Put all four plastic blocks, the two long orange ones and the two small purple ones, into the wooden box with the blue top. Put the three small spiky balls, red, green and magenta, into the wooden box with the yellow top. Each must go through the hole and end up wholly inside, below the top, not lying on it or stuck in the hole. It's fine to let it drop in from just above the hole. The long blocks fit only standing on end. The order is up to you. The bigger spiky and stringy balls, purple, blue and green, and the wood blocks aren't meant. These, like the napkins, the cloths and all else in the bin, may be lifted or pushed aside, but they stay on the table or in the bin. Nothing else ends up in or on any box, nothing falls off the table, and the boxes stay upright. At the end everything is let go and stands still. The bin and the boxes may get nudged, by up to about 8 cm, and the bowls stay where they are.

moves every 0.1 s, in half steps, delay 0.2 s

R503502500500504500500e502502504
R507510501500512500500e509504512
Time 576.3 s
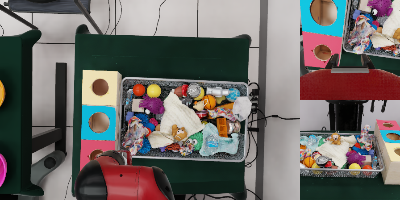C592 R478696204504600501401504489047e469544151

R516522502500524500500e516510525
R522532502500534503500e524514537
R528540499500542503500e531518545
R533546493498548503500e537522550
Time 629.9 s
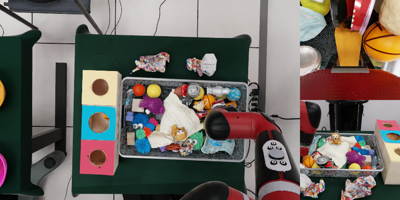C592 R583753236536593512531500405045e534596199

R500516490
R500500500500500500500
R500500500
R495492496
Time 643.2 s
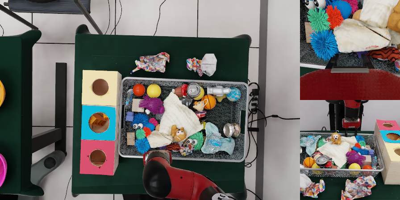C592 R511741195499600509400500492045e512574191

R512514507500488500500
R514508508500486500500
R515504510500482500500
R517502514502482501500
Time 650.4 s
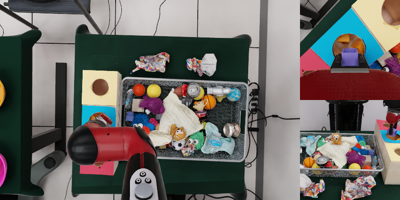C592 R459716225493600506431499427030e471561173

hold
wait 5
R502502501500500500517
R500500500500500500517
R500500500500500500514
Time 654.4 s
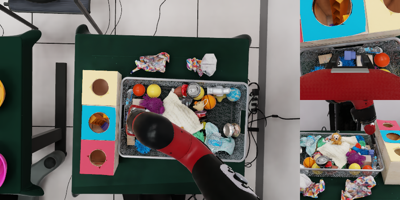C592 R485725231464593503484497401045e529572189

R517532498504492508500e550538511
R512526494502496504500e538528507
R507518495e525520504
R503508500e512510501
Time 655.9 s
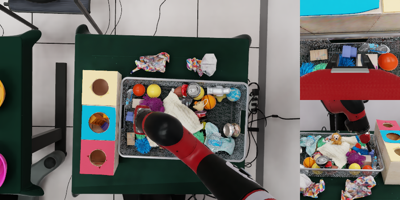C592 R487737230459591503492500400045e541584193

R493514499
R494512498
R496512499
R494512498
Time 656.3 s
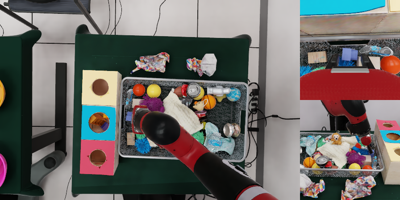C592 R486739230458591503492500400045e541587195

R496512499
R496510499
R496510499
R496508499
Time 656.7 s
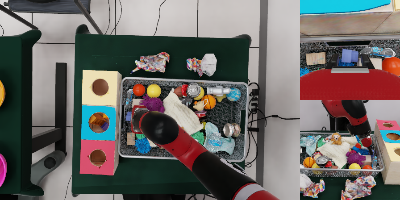C592 R485742230458591503492500400045e541589196

R496508499
R497508500
R497508500
R497506500
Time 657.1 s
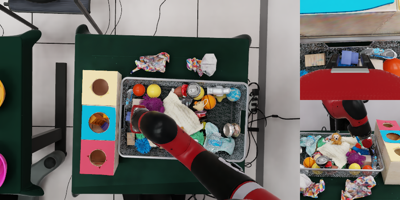C592 R484743230458591503492500400045e541591196

R498506499
R498506499
R498506499
R498506499
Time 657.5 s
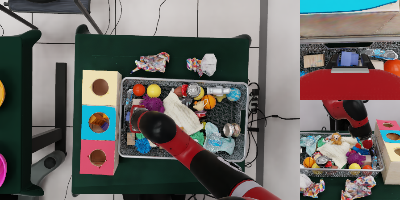C592 R484744230458591503492500400045e540592197

R498506499
R498506499
R497506500
R497506500
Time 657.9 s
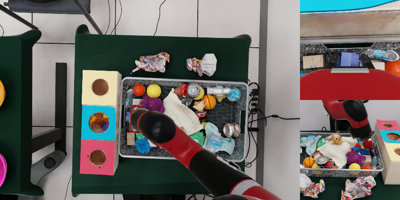C592 R483745230458591503492500400045e540592197

R498506499
hold
hold
hold
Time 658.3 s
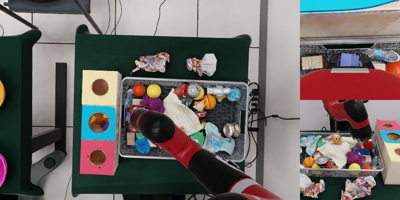C592 R483746230458591503492500400045e540593197

hold
R500500500502498501460
R501500498502500501460
R503500500499500502464
R500500500499500502464
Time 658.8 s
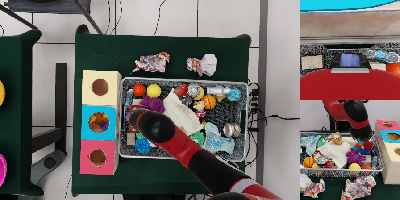C592 R483746230458591503493500400036e540594197

R500500500500500500464
R516464500
R532430497
R524404501
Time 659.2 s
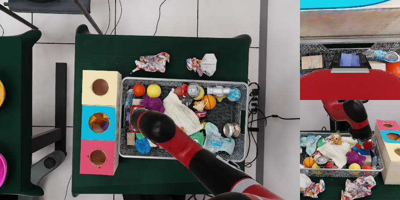C592 R483745230458591503492500400036e541592197

R504398501501498498490
R483398499503492500490
R473398499503492500490
R470398499500494500490
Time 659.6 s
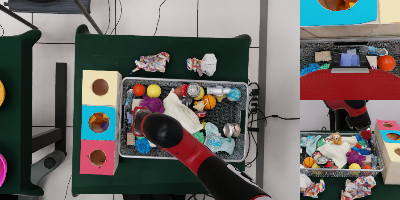C592 R486729229458591502493499400036e539577190

R468398498501492498490
R482436501503494500490
R492474501
R498496499
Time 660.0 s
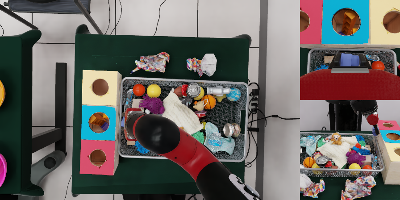C592 R481711228458591501497500400036e530563182

hold
hold
hold
hold
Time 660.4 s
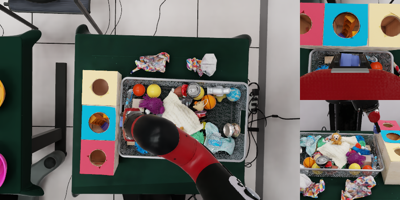C592 R480709228458591501498500400036e529561181

R449512493e471508511
R359538479e421526530
R324548459e403534536
R378530455496492502490e436524523
R457512477
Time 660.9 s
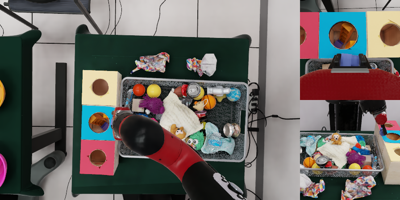C592 R467713228458591503495501400036e523563183

R498504499
R503502502
hold
hold
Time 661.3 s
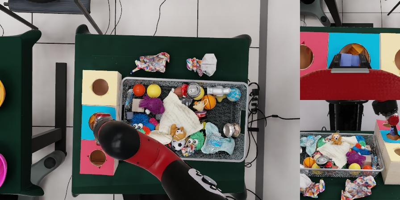C592 R456715224457590501498500400036e516565186

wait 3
R500500500500500500514
R500500500500500500511
R500500500500500500509
hold
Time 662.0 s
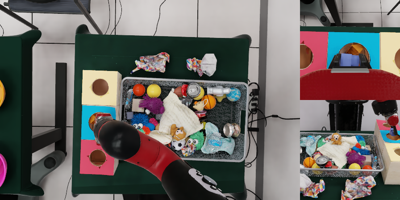C592 R457715224458591501498500400036e516566186

hold
hold
hold
R527470491504490495500
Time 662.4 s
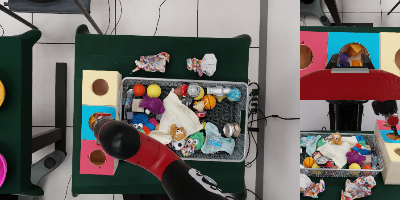C592 R457715224458591501498500400045e516566186

R553440481505478491500
R579428480508474486500
R589430483510472485500
R555458488506484489500
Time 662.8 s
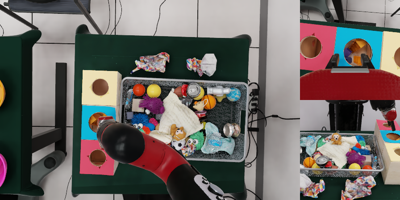C592 R463709221461592497509501400045e514559181

R525484504504498495500
R503496502
hold
hold
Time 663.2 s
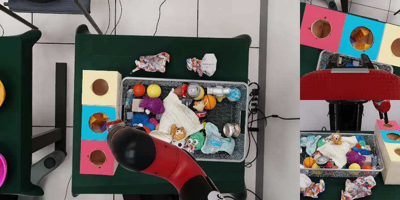C592 R472702219466594497518503402045e512552173

R504508498502494497500e499504504
R519532495507480491500e492514514
R539564492512464484500e479532530
R556592483514450478500e468546541
R567604473512442471500e457556548
R571604464509438469500e451560546
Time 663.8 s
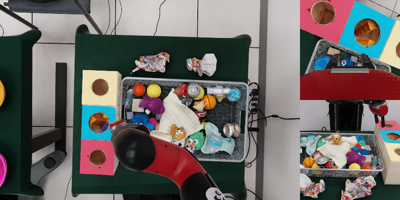C592 R478710218475597499539509408045e509555176

R569592467508438471500e451558540
R560574468503452477500e457550532
R537548478501470486500e470534519
R514522488501490493500e485516509
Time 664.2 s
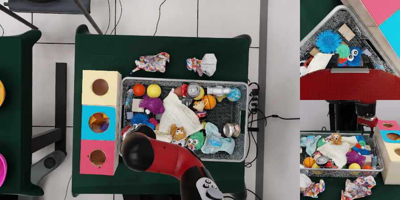C592 R492728213495600500576504435045e502565184

R502506494
hold
hold
hold
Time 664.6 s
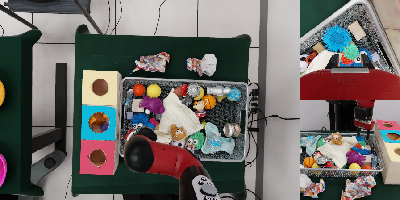C592 R496733211500600501582500442045e499569187

R500524503e503522515
R500566503e509560540
R498582496e510572546
R497552490e506546528
R498518493
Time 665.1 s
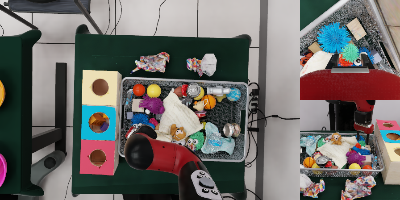C592 R496740212500600501582501442045e499573190

hold
hold
hold
hold
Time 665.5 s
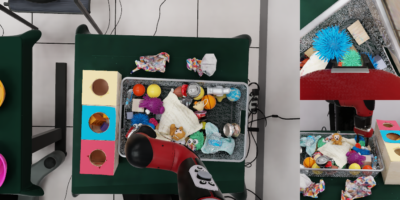C592 R495744211500600500582500442045e500578193

hold
R500500500500500500460
R500500500500500500460
R500500500500500500468
R500500500500500500487
R500500500500500500488
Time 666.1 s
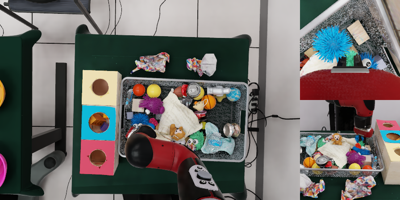C592 R495744211500600500582500442013e500578193

R500500500500500500488
R500500500500500500488
R498458503
R495416506
R481398531500494500490
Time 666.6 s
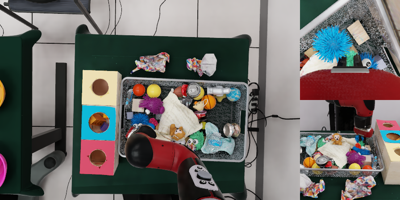C592 R495743211500600500582500442012e499577192

R468402551503490500490
R458408564506488499490
R456408562503488500490
R456408562503488500490
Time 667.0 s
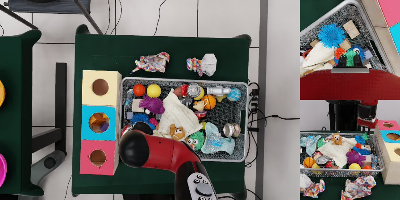C592 R491726216500600499584500445012e494565183

R459410565504488498490
R475444539503492500490
R490476520
hold
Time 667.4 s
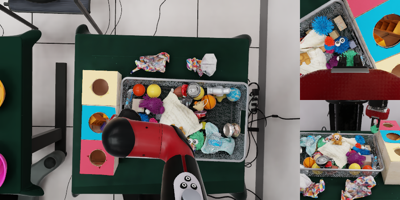C592 R484710227500600499587500451012e486558175

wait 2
R495502509e495504503
R482506536e483520515
R459516572e469544529
R439524597e456564540
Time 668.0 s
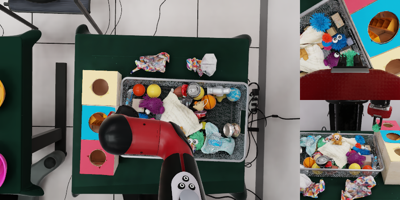C592 R482708229500600500588500452012e484558175

R425530606e445578541
R417532600e439584539
R415532586e441580530
R428526563e450568522
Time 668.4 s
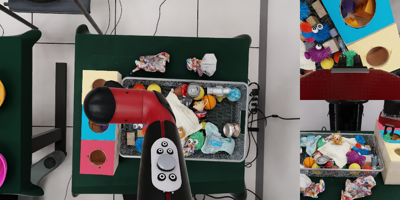C592 R473711245499600499587500451012e478568181

R452518539e466544511
R479512514e483520505
R496506502
hold
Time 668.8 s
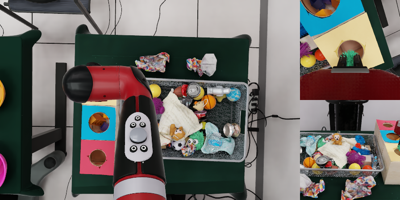C592 R459716259499600500588501452012e469580185

hold
hold
hold
hold
hold
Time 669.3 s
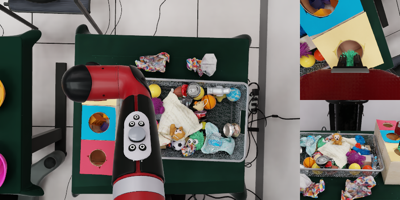C592 R459716259500600500588500452012e468581185

R500500500500500500527
R500500500500500500527
R500500500500500500520
hold
hold
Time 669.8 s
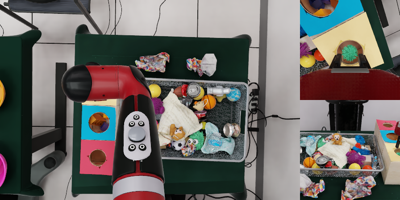C592 R459716259500600500588500452034e468581185

hold
hold
R515474484500490500500
R531446466500480500500
R547432456503476500500
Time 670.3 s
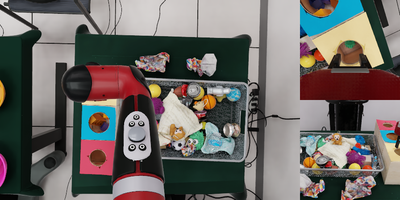C592 R459716258500600500589500454038e469580185

R553432452503472500500
R555438446500472500500
R553438448500472503500
R533460470502486501500
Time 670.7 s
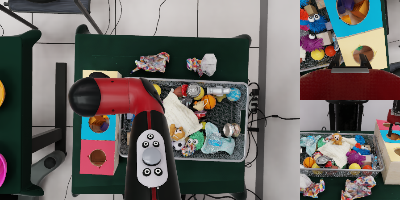C592 R467706250501600500595499470038e474569180

R513482493
R499494502
hold
R508512493e509502505
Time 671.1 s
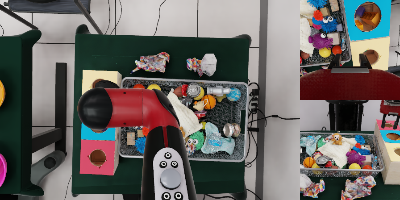C592 R474699244500600500598500481038e480560175

R532544479499498502500e523510516
R563584455499494502500e544522532
R589616425e562532544
R604628399494498501500e574538548
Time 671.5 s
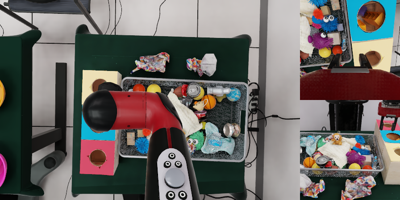C592 R477704243500600502599501484038e483561177

R603622385494496501500e580540547
R587604383494500501500e576538542
R566578397493500499500e567532532
R541546428e545520520
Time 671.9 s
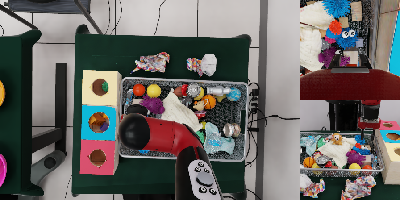C592 R495726226500600503599501489038e495567185

R519520469e521510509
R505506491
hold
hold
